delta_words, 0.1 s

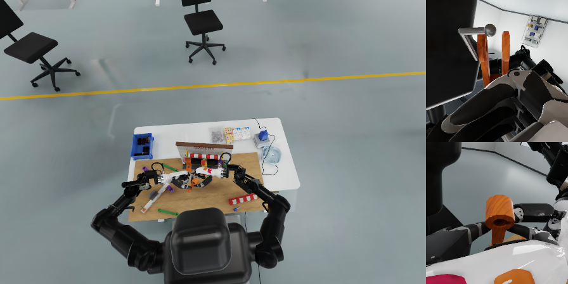R -105 987 294, -67 23 -71, -74 -25 62, 13, tips -24 126 187, -26 163 194, -32 130 140, -50 131 137, -69 135 136. L -108 1005 297, 82 -5 -57, 56 25 79, 23, tips 25 125 189, 26 170 194, 33 132 138, 50 134 137, 68 137 134. Camera 1314, 0 87 49, 100 0 0

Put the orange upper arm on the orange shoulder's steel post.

R right 0 open 4t500500500 L right 0 tipaway 0 close 23
